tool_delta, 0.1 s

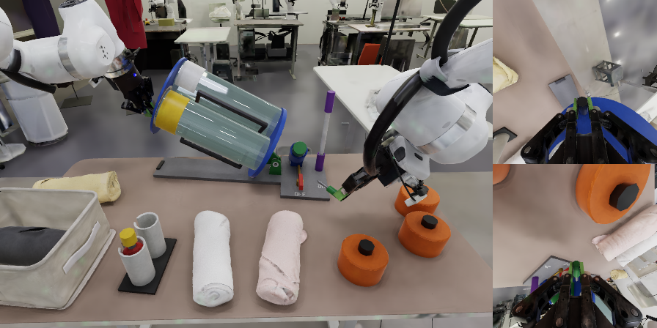R 236 463 533, -51 85 13, -69 -32 -65, 16. L -317 353 823, 17 91 38, 32 -41 85, 23. Camera 568, -1 57 82, 100 2 0

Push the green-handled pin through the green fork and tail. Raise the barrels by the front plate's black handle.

R477507512497493518484 L484513481502506502477
